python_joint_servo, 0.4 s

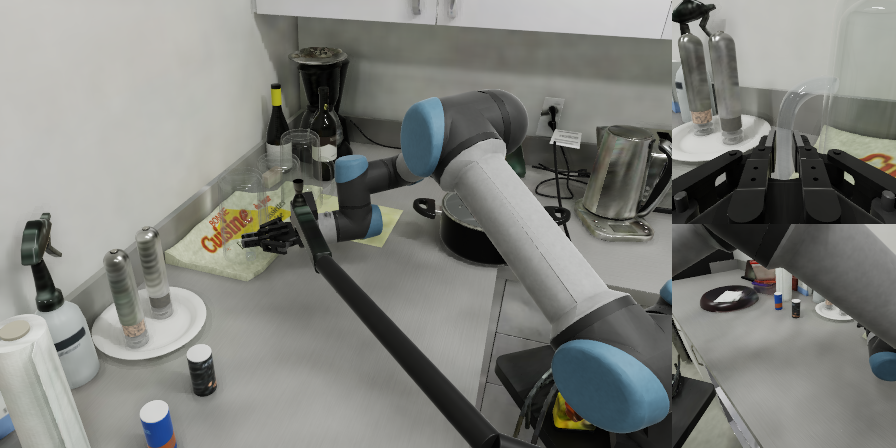R joints -224 -24 60 -22 18 -193, 802 -255 98, 87 48 -7, 49 -87 0, 14. Camera 274 667 754, 28 -81 -51, -94 -33 0
arm.servo_j([-3.902, -0.425, 1.041, -0.386, 0.312, -3.360])
arm.gripper.move(0.014)

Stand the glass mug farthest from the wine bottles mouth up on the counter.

arm.servo_j([-3.898, -0.445, 1.049, -0.377, 0.317, -3.357])
arm.gripper.move(0.000)
